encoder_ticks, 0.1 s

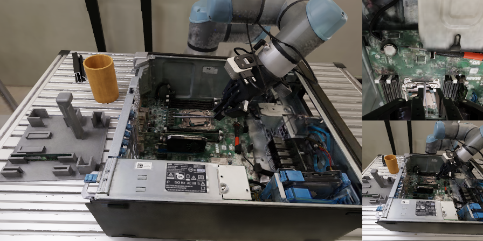R joints 91 -92 139 -133 -118 96, 342 11 69, -4 -50 -87, 100 -8 0, 22. Camera 762 -125 470, -69 6 -72, 3 100 5
3081,997,3626,539,704,3135,22

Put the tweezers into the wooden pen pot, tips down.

3076,999,3651,502,696,3121,22
